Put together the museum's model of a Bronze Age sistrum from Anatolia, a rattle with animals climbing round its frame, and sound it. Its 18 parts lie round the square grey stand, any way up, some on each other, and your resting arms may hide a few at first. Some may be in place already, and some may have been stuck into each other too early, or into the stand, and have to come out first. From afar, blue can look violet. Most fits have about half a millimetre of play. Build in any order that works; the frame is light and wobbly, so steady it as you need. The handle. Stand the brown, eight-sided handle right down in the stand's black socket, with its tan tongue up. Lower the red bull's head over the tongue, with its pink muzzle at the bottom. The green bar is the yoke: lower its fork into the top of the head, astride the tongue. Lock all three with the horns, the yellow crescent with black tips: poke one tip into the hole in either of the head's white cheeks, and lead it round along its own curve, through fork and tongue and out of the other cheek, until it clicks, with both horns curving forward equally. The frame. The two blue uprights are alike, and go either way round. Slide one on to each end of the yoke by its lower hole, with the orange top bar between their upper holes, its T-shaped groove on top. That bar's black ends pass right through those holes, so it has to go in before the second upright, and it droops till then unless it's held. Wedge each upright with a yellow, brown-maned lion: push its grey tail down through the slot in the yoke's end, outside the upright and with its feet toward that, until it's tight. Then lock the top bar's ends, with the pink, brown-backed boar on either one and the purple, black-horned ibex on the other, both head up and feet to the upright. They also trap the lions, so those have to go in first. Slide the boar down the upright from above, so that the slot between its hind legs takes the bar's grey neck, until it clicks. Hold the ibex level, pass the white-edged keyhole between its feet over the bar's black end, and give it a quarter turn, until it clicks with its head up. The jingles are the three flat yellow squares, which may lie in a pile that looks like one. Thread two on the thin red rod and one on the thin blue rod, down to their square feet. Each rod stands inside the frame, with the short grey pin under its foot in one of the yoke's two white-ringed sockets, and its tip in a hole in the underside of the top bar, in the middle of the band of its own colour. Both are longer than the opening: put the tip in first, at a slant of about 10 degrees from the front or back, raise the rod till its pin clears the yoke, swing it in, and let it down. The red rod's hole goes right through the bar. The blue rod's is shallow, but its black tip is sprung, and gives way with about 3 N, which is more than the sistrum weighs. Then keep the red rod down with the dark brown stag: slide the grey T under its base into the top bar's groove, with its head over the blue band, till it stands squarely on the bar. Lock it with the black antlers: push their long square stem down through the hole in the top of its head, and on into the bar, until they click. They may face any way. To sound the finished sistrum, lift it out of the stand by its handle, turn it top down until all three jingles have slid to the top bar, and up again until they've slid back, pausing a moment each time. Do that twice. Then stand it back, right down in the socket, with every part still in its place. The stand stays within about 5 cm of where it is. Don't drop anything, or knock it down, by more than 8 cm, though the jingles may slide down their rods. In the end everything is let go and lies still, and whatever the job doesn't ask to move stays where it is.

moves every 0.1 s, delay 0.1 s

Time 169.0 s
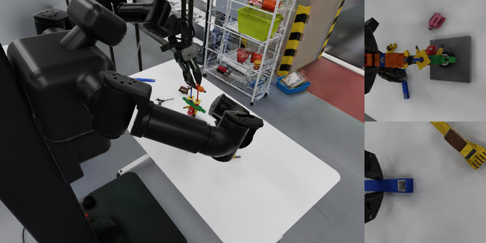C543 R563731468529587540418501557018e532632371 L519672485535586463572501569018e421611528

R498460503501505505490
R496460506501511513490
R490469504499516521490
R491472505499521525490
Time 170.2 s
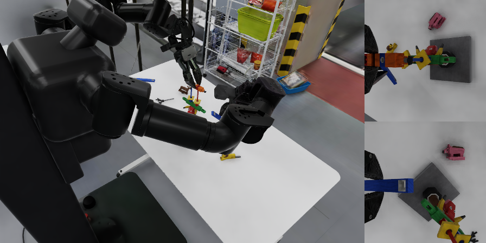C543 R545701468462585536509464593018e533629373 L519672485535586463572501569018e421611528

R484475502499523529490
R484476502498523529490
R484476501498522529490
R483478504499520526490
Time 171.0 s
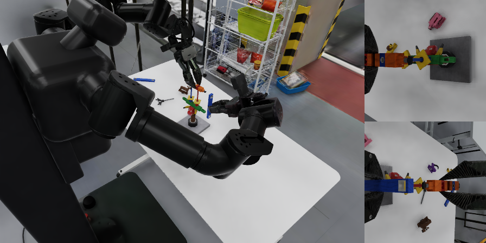C543 R532686471440551562572500570018e530634358 L519672485535586463572501569018e421611528

R497496504e498505501
R501497502e498505501
R500497502
R501497501
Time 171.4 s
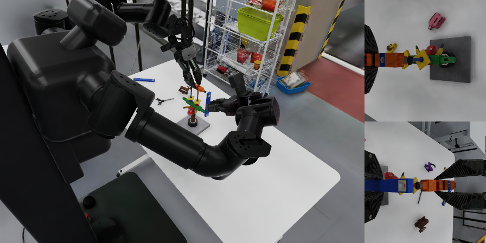C543 R530686472440550562572501569018e529635358 L519672485535586463572501569018e421611528

R501497501
R501497501
R500498501
hold
hold
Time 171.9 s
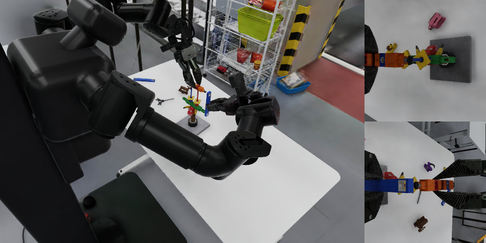C543 R530685473440550562572500569018e529635358 L519672485535586463572501569018e421611528

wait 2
R499500501
R497500502501499500490
R498500502
R498500502
R499501501
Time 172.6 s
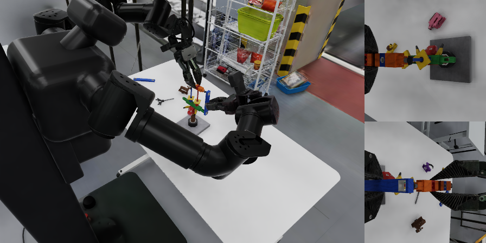C543 R530685474439549562572500570018e529635358 L519672485535586463572501569018e421611528

R497501503
R497501503
R497501502
R498501502
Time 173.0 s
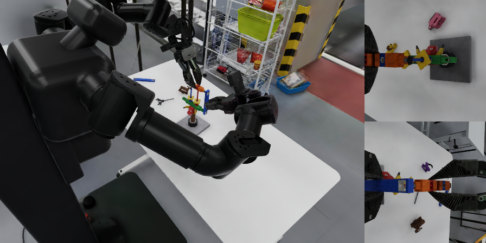C543 R529685474439549562572500570018e529636359 L519672485535586463572501569018e421611528

R497501502
R496501503
R496501503
R497501502
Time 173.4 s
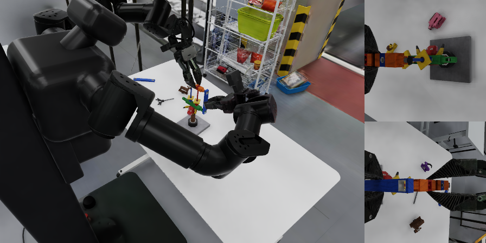C543 R528684475439549563572500570018e529636359 L519672485535586463572501569018e421611528

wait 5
R499501501
R498501503
R498500502
R498500502
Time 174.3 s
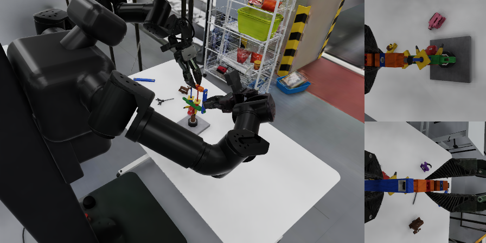C543 R527685476439549562572500570018e529636360 L519672485535586463572501569018e421611528

R498500503
R497500503
R497500503
R497500503
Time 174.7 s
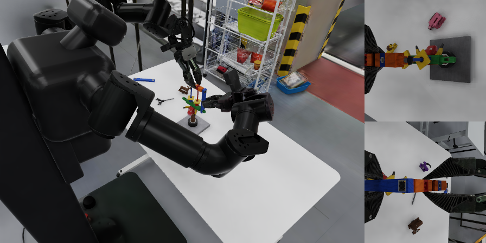C543 R526685477439549562572500570018e529636360 L519672485535586463572501569018e421611528

R497500503
R497500503
R498500502
hold
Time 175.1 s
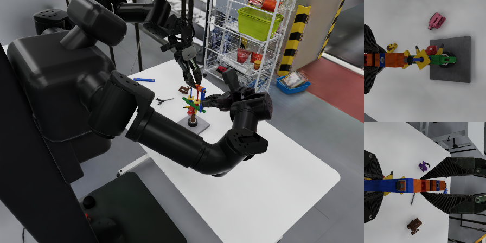C543 R525685479439549562572500570018e529636361 L519672485535586463572501569018e421611528

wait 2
R499500501500500500514 L500500500501500500514
R499500501500500500512 L500500500501500500512
R499500500500500500510 L500499500500500500510
L500499499
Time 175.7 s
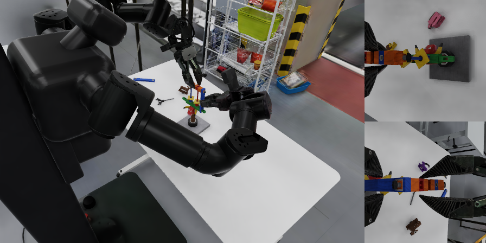C543 R524685479439549562571500570026e529636361 L519672485535586464572500570026e421611528

hold
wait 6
R504496496 L497494502
R508493492 L495489505
R516488484500499499500 L491479511499499500500
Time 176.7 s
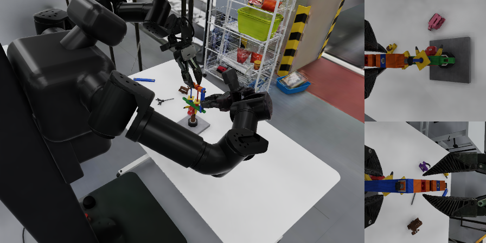C543 R525685478440550562572500570028e529636360 L518671485535586463572501569028e420611529

R521485479500498497500 L488474514498498501500
R523496477497495490500 L486483515492493502540
R519508477494490483500 L483495514486488504540
R516519475492485477500 L479511517478482508540
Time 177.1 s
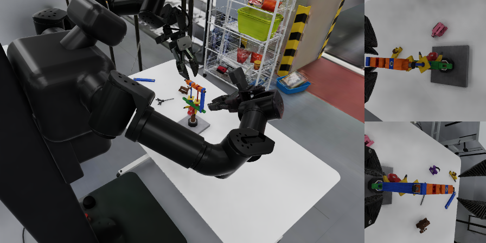C543 R533682469441558557567495574028e531632357 L513663489535584458568509573046e414609531

R516527472491483472500 L477517516473479509538
R516529472490482471500 L475522518472477510527
R514528471489481471500e501496498 L475522518472476511517
R514528472490481471500e500499496 L474525519467473512507
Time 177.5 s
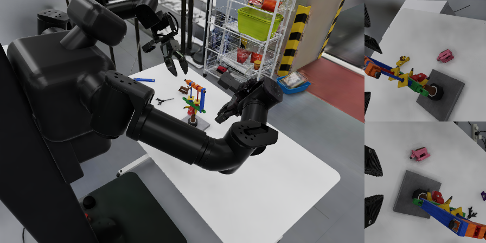C543 R541694457460585534542485589028e532627357 L503669494540569439541546579090e402618532

R513529473490481472500 L471528519463471513500
R513530471489482472500 L473530517466473514500
R513528471489481471500 L478528513470475513500
R512526473490482473500 L482525509472477511500
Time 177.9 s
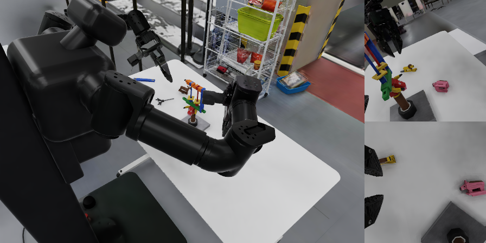C543 R549707444500599511506489599028e532627354 L493677499557540429500587549094e386627529

R510525476491484476500 L481527508473478511500
R506518482494489484500 L482528503472478512500
R501513487495493491500 L482529501472478512500
R502506494498497496500 L482533496468475514500
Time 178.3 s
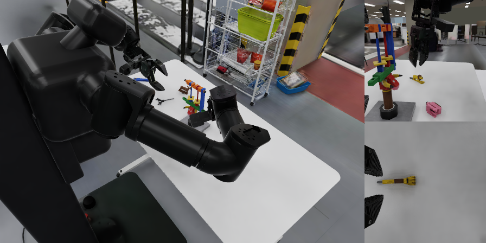C543 R553714437524597504489499599028e531627352 L489683501573523436480597512094e376631526

R498503498 L483535491463473515500
L483536484464475515500
L485533482467476514500
L489528481470478512500
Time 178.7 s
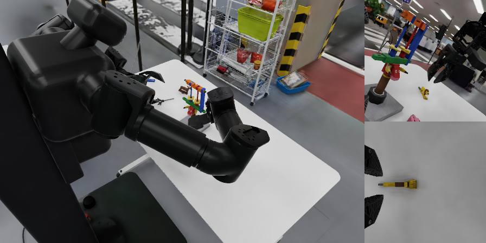C543 R553715436526597503487500599028e531627352 L485694500591511460470583453094e366634521

L490527480471480511500e484511485
L493524480471480510500e486513485
L495523480471479510500
L496522478472480510500
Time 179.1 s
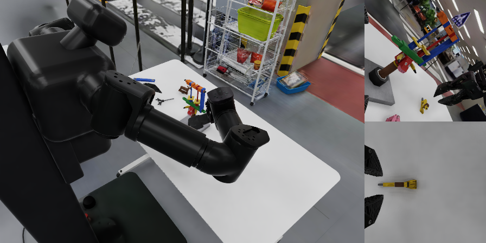C543 R553715436526597503487500599028e531627352 L483704494598514486481550416094e360638516

L496523475472481510500
L497520477474482509500
L497518478476483508500
L498513484484489506500
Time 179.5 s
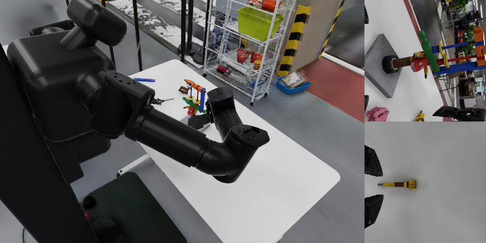C543 R553715436526597503487500599028e531627352 L482712487596526507504513401094e358644511

L498509488490494504500
L498505496495497502500
L498502497
L498502499
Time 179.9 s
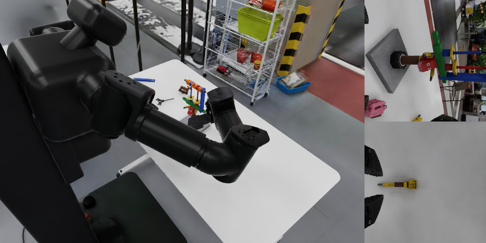C543 R553715436526597503487500599028e531627352 L482714484594531512512500401094e358647508

L498502499e497502496
L498502499e497502496
hold
hold
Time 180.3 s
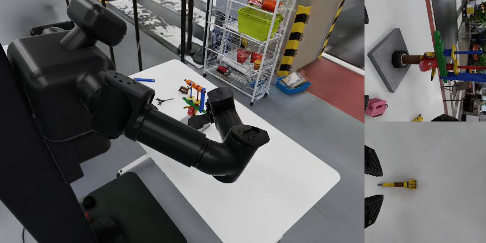C543 R553715436526597503487500599028e531627352 L482715483594531512512500401094e357647508

hold
R502507500
R504514500
R506522500
R507526500
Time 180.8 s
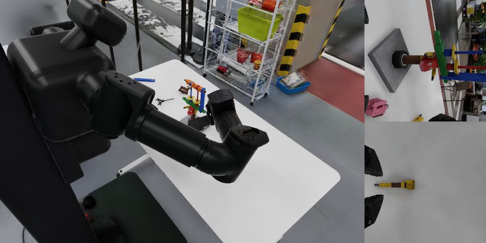C543 R554720436525597504487500599028e531629353 L482715483594532512512500401094e357647508

R506522499
R505516500
R505511501
R503509501
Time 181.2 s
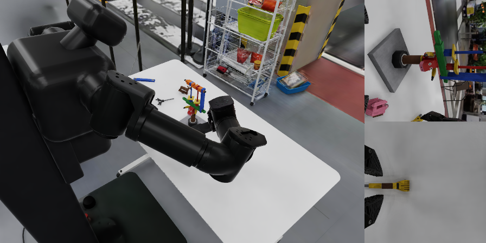C543 R555727436525597503487500599028e531631355 L482715483594532512512500401094e357647508

R503504500
R502501501
R502500501500500499471
R501500501500500499471
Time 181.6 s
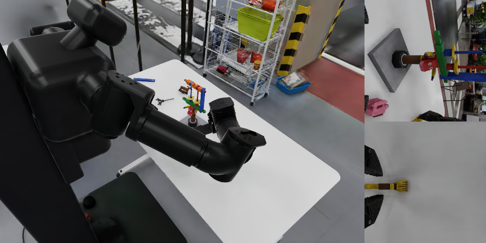C543 R556729436525597503487500599024e530632355 L482715483594532512512500401094e357647508

R501500501500501500480
R501500501500501500493
R501500501500500500493
R501500500500500500493
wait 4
R499492500
R497484500
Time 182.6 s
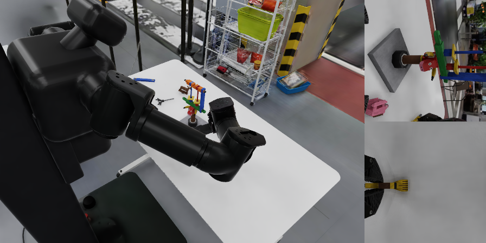C543 R556728436525597502487501599007e531631355 L482715483594532512512500401094e357647508

R496469505502502504493
R496459508504504508493
R494460517508509517493
R489467523510513526493
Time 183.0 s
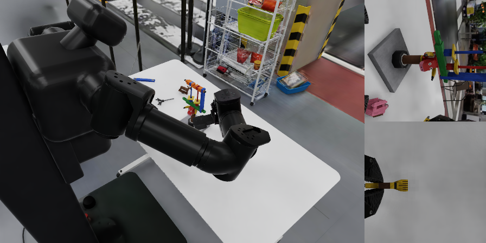C543 R552715438510599506494495600008e532628354 L482715483594532512512500401094e357647508

R490469525511516530493
R489469527512516531493
R489470526512516531493
R487471525511516532493
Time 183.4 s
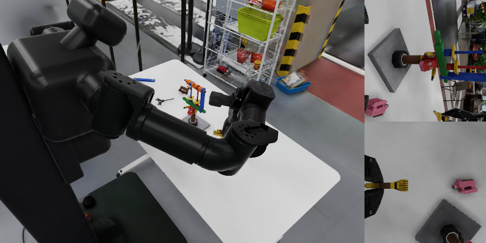C543 R546704448473594522519482597008e532627356 L482715483594532512512500401094e357647508

R487472525511516533493e494519510
R487472525512516533493e492523508
R487472525512517533493
R487472525511516533493
